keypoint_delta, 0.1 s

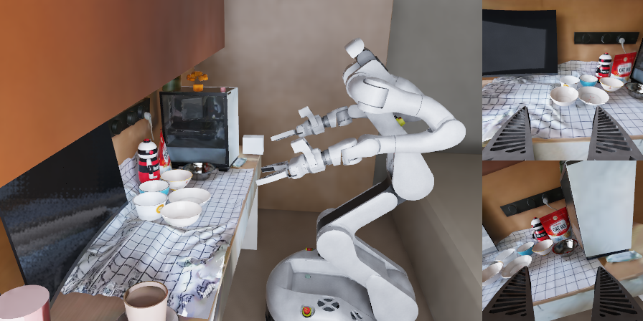R 167 621 2016, -92 37 13, 24 28 93, 119. L 77 613 1514, -92 36 17, 18 0 98, 119. Base. Camera 850, 0 34 94, 100 0 0

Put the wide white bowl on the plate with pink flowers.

L500500500499500496501500504 B509500490
